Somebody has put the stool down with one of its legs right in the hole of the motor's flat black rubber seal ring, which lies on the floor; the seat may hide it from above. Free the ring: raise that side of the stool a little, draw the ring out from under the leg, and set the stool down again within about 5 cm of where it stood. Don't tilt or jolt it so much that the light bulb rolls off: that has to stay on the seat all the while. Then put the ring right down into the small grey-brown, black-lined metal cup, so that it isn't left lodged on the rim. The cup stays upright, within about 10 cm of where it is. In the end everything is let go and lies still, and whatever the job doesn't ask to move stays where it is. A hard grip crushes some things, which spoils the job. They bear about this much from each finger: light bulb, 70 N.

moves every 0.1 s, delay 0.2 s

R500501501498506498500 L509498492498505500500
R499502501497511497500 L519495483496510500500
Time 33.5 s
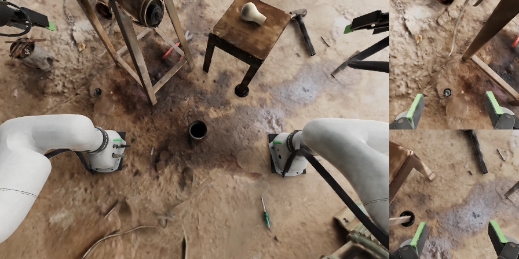C579 R641608354500588547600502497091e623564205 L377607360501588547600501496091e389564211

R499504503494521494500 L538491468492521500500
R501507504490529491500 L554485456490529499500
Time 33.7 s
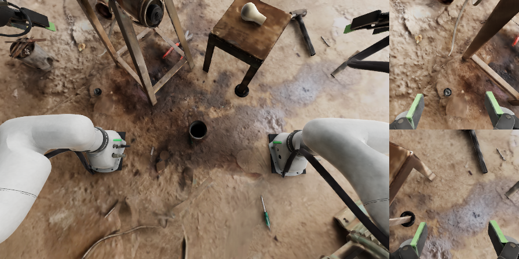C579 R640608354501588547600502495091e623564205 L377608359501589546600502495091e388565211

R503508504487535489500 L566482450490534499500
R504507505485538489500 L570482448490536500500
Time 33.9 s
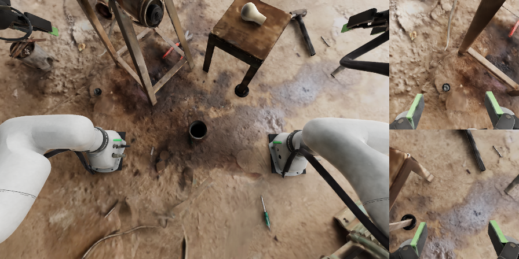C579 R639609354506589546599500486091e620563206 L381608355504591541599502486091e386566209

R504505507484539489500 L572486448490537501500
R503503509484539490500 L571489449490538503500
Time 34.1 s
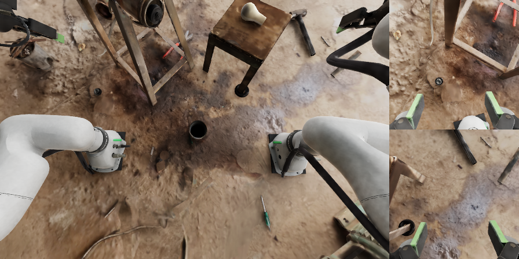C579 R638611354517590539595495470091e613560210 L391606348511593534595500470091e380569208

R502503510483539492500 L571494452491538504500
R500503511483539493500 L571497455491538505500
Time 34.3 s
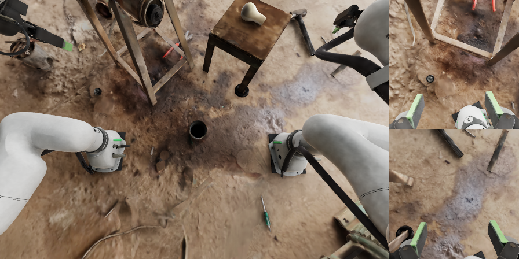C579 R638613354528592528587488452091e607556216 L401605340516595527588499453091e374571207

R499503512482538494500 L572500458491538506500
R498503512482538495500 L572503461491539507500
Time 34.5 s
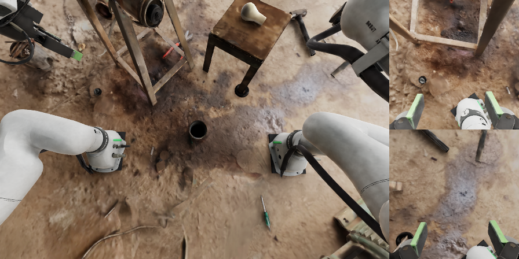C579 R637614354536592516576481438091e602552224 L411605333518596520578498438091e368571209

R496503513482538496500 L573507466492539508500
R495502513482538497500 L574510469492539508500
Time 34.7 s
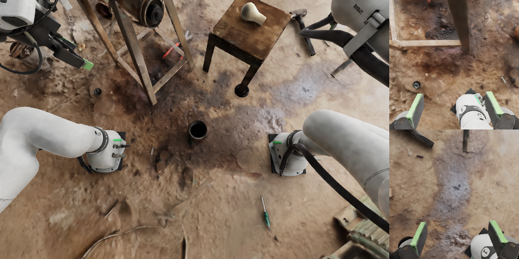C579 R637615354540592501562474426091e599547234 L421606327519597514565498424091e363570211

R493503514482538498500 L575513473493539509500
R492503514482538500500 L577515478495538509500
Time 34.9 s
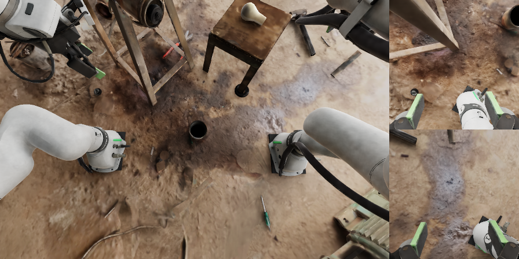C579 R636617354541590486547467418091e599543245 L432608322517598508550498413091e359566217

R492503514481538501500 L579518484496538509500
R491504514481538502500 L581521487497539508500
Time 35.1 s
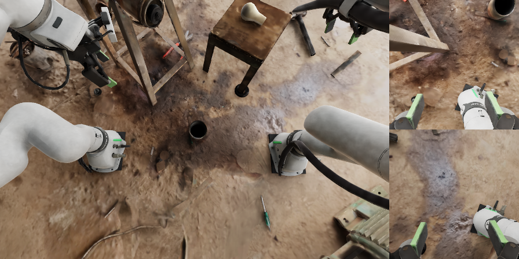C579 R634618354537588472530460414091e602540256 L441611317513599502533498406091e358560223

R490504515481538503500 L582524490498539508500
R489505516482538505500 L583527492498539508500
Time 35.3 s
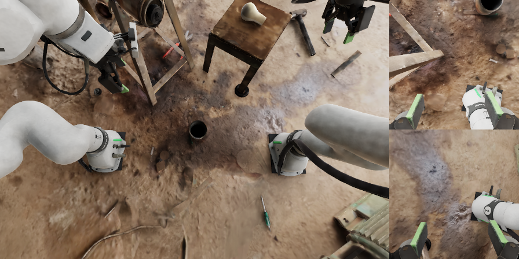C579 R633619355530586458514453413091e608538267 L451614314508600499515498401091e360554231

R487505515482538507500 L583529495499539508500
R483506514483538509500 L582531499501539508500
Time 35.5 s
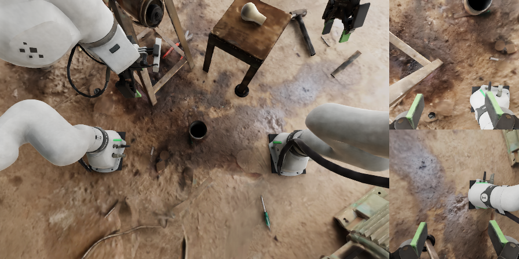C579 R632621355521582446498446416091e616537277 L462618312504600498496498400091e365547239

R481505513483538510500 L581533504502539508500
R481504513483538511500 L581535507503539508500
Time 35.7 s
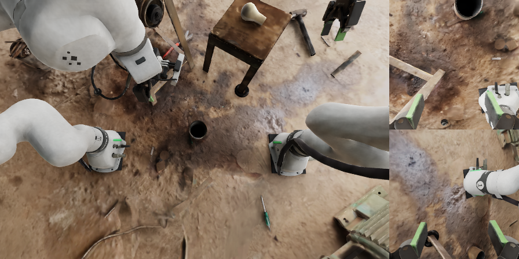C579 R631623357508578438484439422091e624538286 L473623310500600498477498403091e373542247

R481503512484538512500 L581537509504539508500
R482503512484538512500 L582539511504539507500
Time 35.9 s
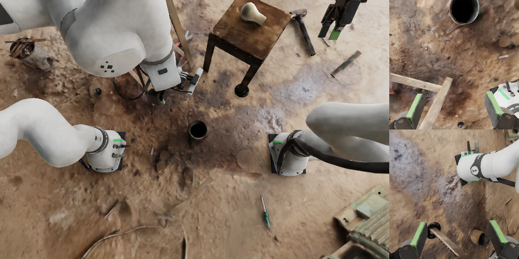C579 R628625358492573432473433431091e631540293 L483628310496600500459498409091e381539256

R482503511485538513500 L582541513505538506500
R482503511486537514500 L582542515505538505500
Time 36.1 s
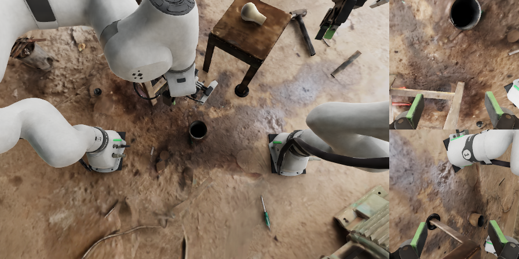C579 R625627359475567430464427442091e637542297 L493634311492600504443499418091e391537264

R482505510488537515500 L581543517505538505500
R482508509489537515500 L581544519506538504500
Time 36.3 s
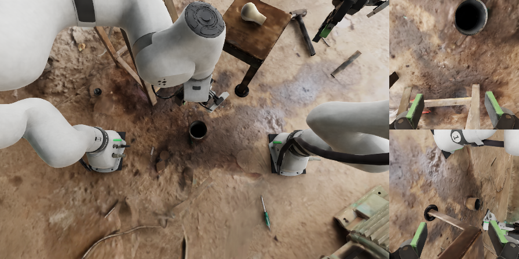C579 R623628361458560432459421454091e641544299 L503640313490599509428499430091e401538272

R481511509491538515500 L581546521506538503500
R480512509492538515500 L580547523507538503500
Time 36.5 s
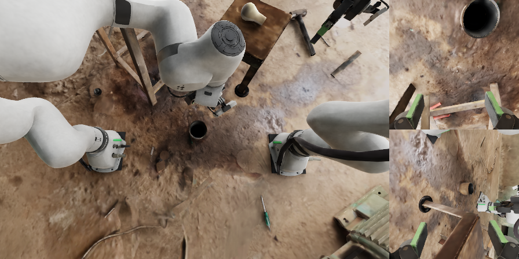C579 R621629362442553438459415467091e644545299 L513647315489598514416499445091e411540280

R480512508493538515500 L579549525508538502500
R481512507494538515500 L579549527508538501500
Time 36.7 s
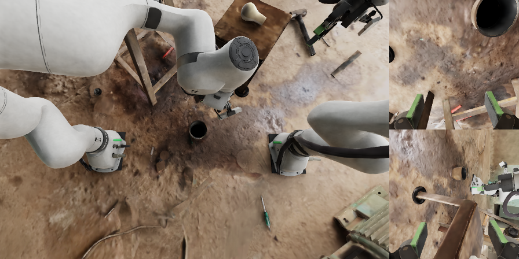C579 R618631364427544448461410478091e646545298 L523654318491598520408499462091e420545287

R481511506496538515500 L578550530508537500500
R481511505498538514500 L577551533509536499500
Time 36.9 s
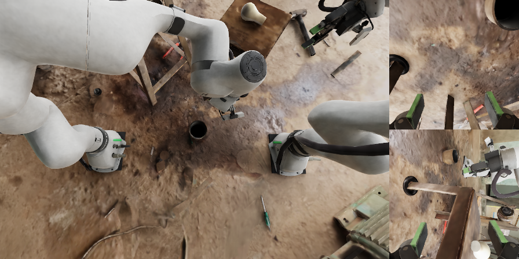C579 R615634366415535461467406488091e647545297 L533661321494596526402499480091e428550292

R482512505501538514500 L575552535509535499500
R482513504502538514500 L574553536509533498500
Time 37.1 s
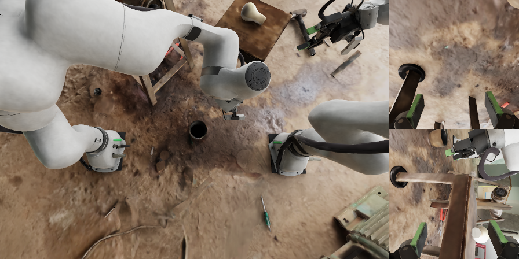C579 R612636368406526477474403497091e647544295 L543669325499595530400499498091e436557297

R485512503503534512500 L566549533508527498500
R488511502504531510500 L559544531507522498500
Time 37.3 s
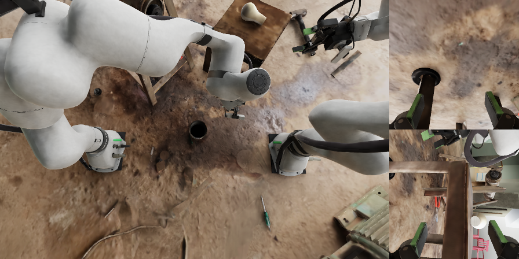C579 R609638370402517495483401502091e647543293 L552677330505594533401500515091e442564300

R492508501504524506500 L548533525506515498500
R495505501503519504500 L540523520505510498500
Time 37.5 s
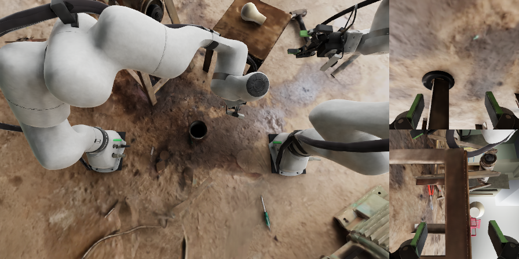C579 R607640371401509512491400503091e645542292 L560685334510593535404500528091e447572303

R499501501502512501500 L530511513504507498500
R501498501502508499500 L522502509503505498500
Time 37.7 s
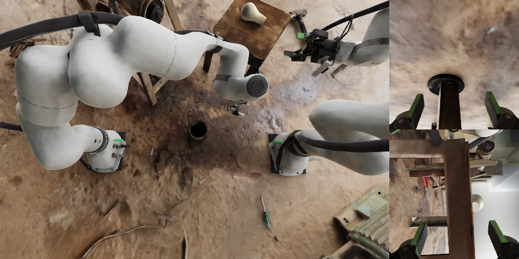C579 R605642371403504523496400503091e645542291 L565691337512593535406500534091e451578305

R503496501502505498500 L516496506503504498500
R504496500501503498500 L512494505503503499500
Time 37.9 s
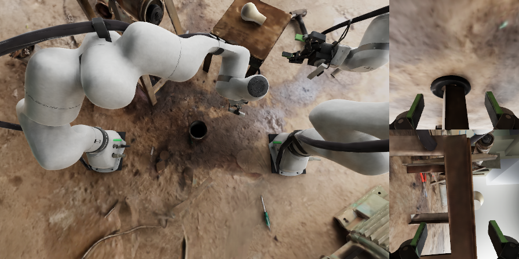C579 R604643371404502528498400502091e644542291 L568694339513592536407500536091e453582306

R504496500501503498500 L510494504503503499500
R503497500501503498500 L509495503503503499500
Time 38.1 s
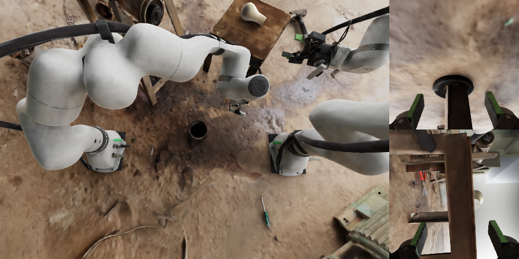C579 R604643371404502530498400502091e644541290 L569694339514592536407500536091e454583306

R503497500 L508497503503502499500
R501498499 L505499502
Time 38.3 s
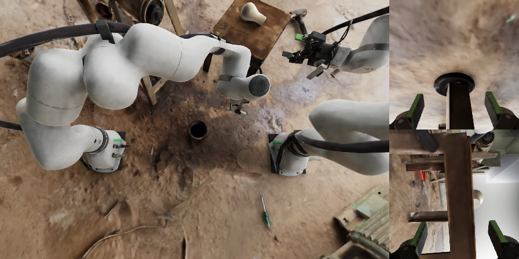C579 R604643372405503530498400502091e643541290 L570693340515592536407500537091e454583306

L503501501
hold
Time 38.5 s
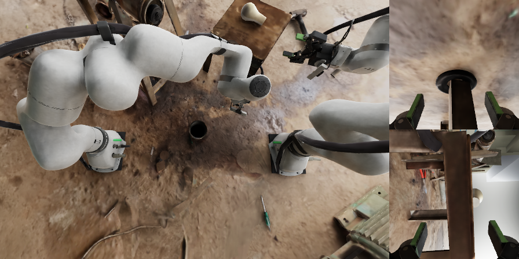C579 R605642372405503532497400501091e642541289 L571693340516591537408500538091e454583305

hold
hold
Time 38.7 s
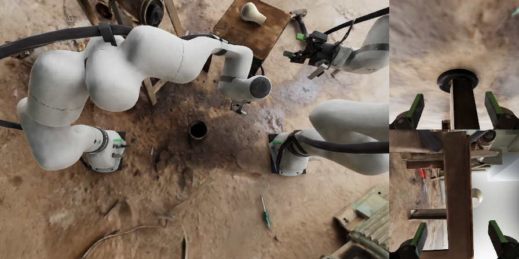C579 R605642371405504532496400501091e641540288 L571693340516591538408500539091e454584305

hold
hold
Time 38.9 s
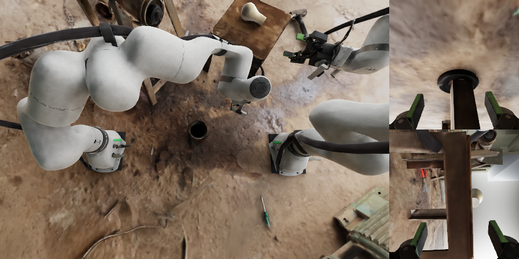C579 R605642371405504532496400501091e641540288 L572693340516591538408500539091e455584305

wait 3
R486499505 L500505505502499499500
R471497510 L501511511504499499500
R456498513 L502517516505499498500
R446500514 L504521517506499497500
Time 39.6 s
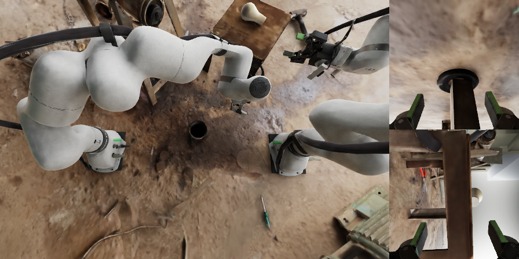C579 R604641372406503533497400501091e640540288 L572693341516591539408500539091e455584305

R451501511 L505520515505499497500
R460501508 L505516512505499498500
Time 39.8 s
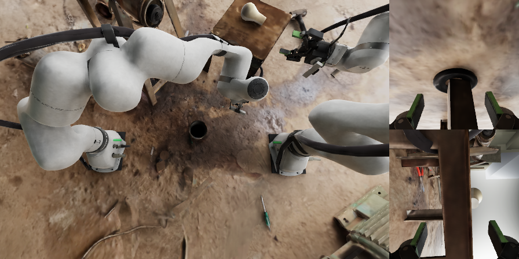C579 R598641375406502534498400501091e639540289 L571695344517589541408499539091e455586305

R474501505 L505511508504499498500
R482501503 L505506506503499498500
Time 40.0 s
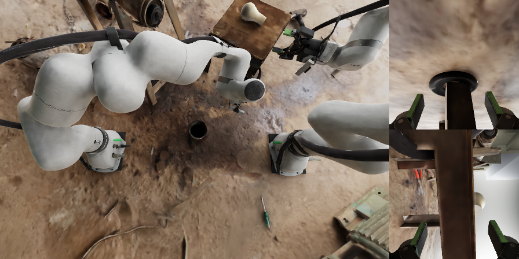C579 R591641377406502533498400501091e637540290 L571699346518588544408499540091e456588305

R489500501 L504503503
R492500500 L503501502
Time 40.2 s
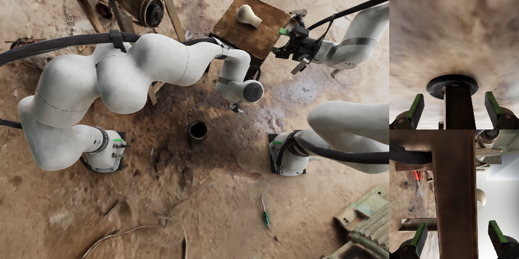C579 R587641378405503533497400501091e636540290 L572701347519587545408499540091e457589305

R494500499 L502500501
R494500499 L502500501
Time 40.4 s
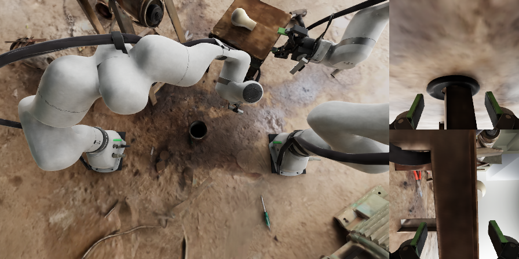C579 R586641378406503533498400501091e636540291 L572701348519587546408499540091e457590305

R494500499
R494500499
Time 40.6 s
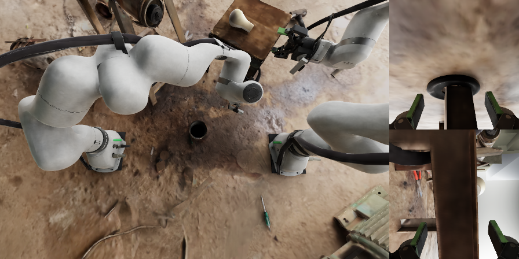C579 R586641378406503533498400501091e636540291 L572701348519587546408499540091e457590305

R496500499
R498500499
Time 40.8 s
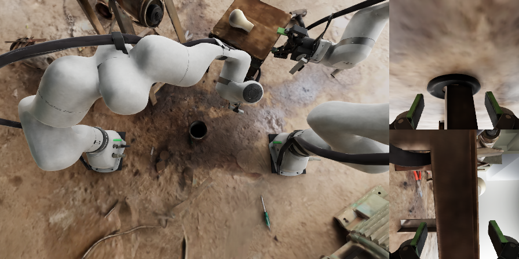C579 R586641378405503533497400501091e636540291 L573701348519587546408499539091e457590305

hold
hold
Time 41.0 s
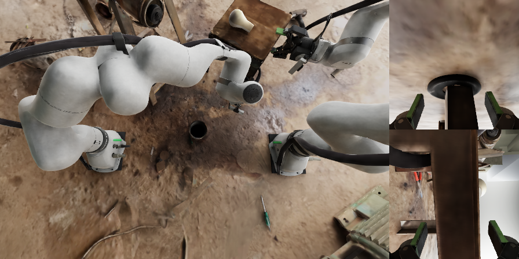C579 R585641378405503532497400501091e635540291 L573701348519586546408500539091e457590305

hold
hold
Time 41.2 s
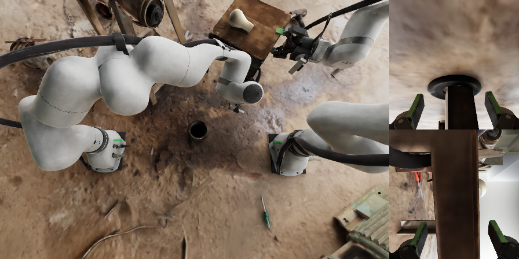C579 R585641378405504532496400501091e635540290 L573701348519586546408500539091e457590304

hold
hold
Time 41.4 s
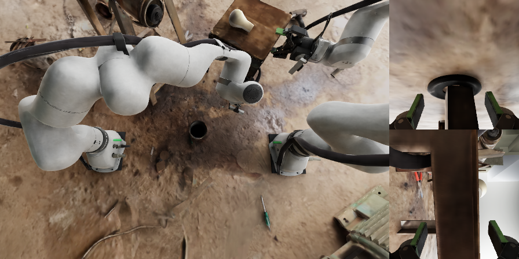C579 R585641378405504532496400501091e635540290 L573701348519586546408500539091e457590304

R501500500500500501460 L499503499
R501500500500500501460 L499506499
R501500501500500501460 L499508499
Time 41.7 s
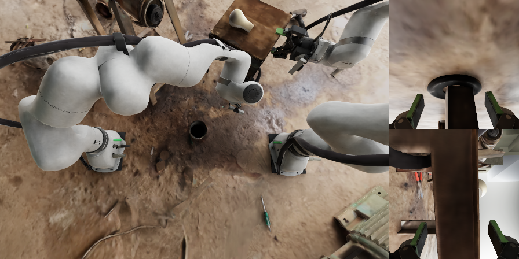C579 R585641378405504532496400501089e635540290 L573701348519586546408500539091e457590304

R501499501500500501460 L500509499
R500497502499500499460 L500507499
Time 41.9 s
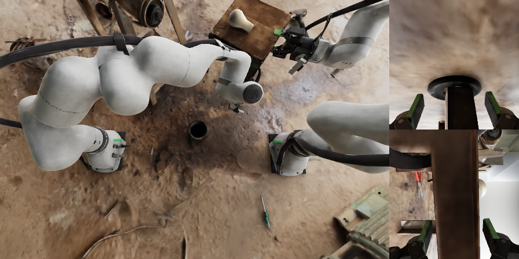C579 R585641378405504532496400501073e635540290 L573702348519586546408500539091e458591305

R499494503498500498460 L501504500
R497492504497500496460
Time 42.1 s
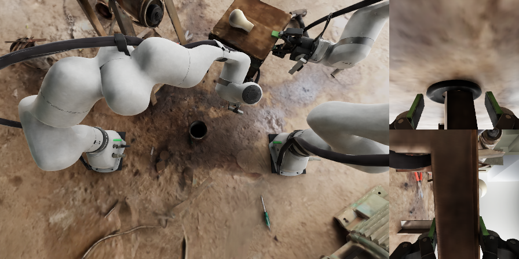C579 R585641378405504532496400501054e635540290 L572703348519587546408500539091e458591305

R496492504496499494460
R495490503495499493460
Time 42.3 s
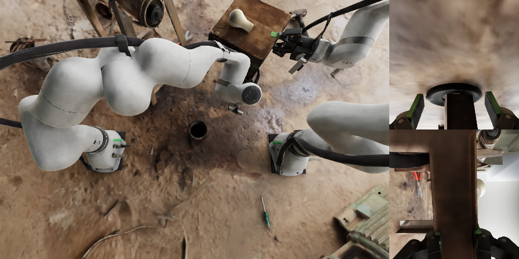C579 R585641378405504532496400501043e634540290 L572704348519587546408500539091e458592305

R494487504494499493460
R492485506494499493490
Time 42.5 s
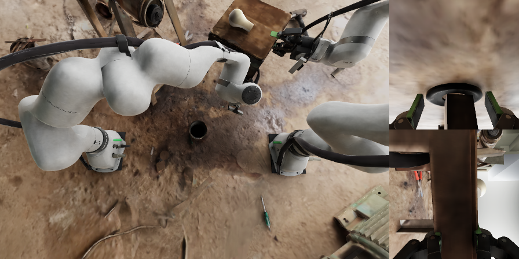C579 R585641378406505533495400501044e633539289 L573704348519587546408500539091e458592305

R491483507494499493490
R489481508495499494490
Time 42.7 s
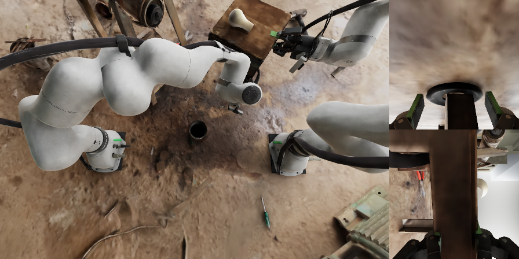C579 R585641378406508533493400503045e632539288 L573704348519586546408500539091e458592305

R488479509495499495490
R486477510495499496490
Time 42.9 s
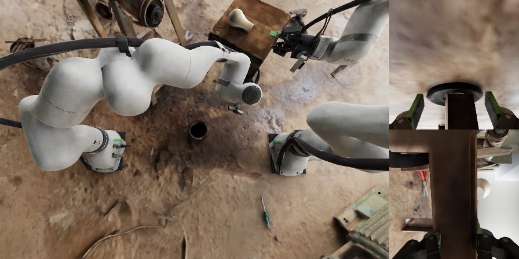C579 R584641378406511533489401504046e629538286 L573704348519586546408500539091e458592305

R485475511496499497490
R487476510497499498490
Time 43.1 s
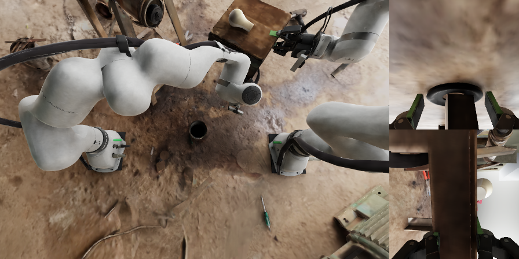C579 R584641379407514533487401506047e627538284 L573704348519586546408500539091e458592305

R489479508
R490480507
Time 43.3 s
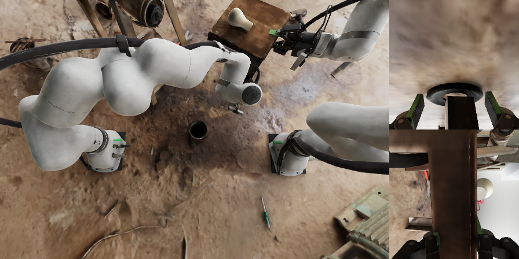C579 R583640379407516533485401507048e626537283 L573704348519586546408500539091e458592305

R491481507
R491481506
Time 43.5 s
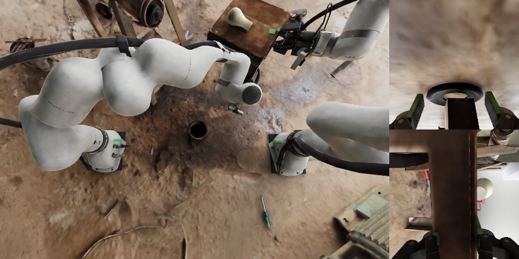C579 R583640379407517533485401507048e625537283 L573704348519586546408500539091e458592305

R491481506
R491481506
R491482506
R493483505
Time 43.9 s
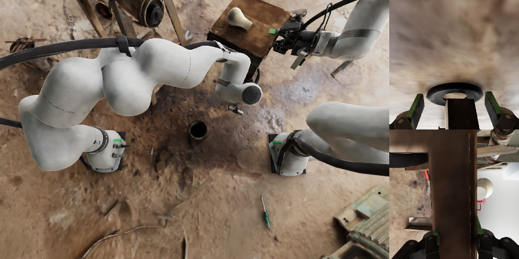C579 R583640380407517533484402508048e624537282 L573704348519586546408500539091e458592305

R495485504499498503490
R497488502500498504490
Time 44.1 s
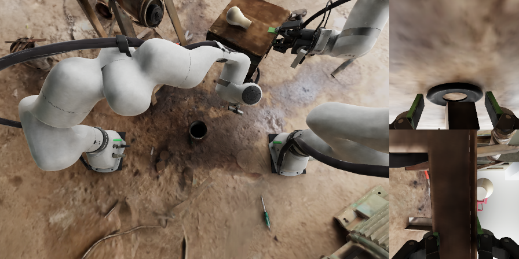C579 R582639380407519532483402509048e623537281 L573704348519586546408500539091e458592305

R499490501501498504490
R501491500501499505490
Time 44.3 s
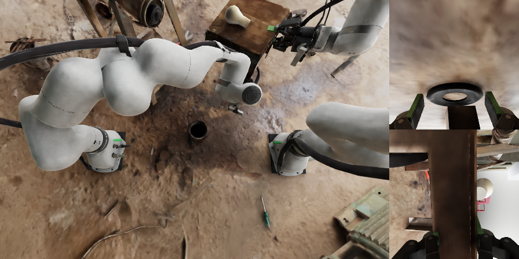C579 R581638381408521532482402510048e622537280 L573704348519586546408500539091e458592305

R501492500501499505490
R501492500501499505490
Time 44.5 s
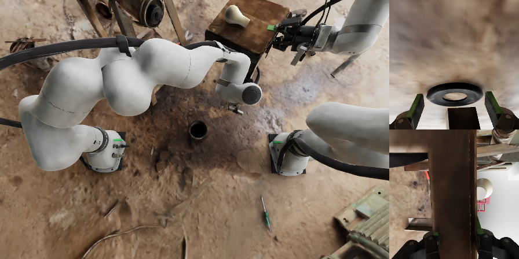C579 R581637381407521532482402510047e621537280 L573704348519586546408500539091e458592305

R501492500501499504490
R502493501501499504490
R502493501501499504490
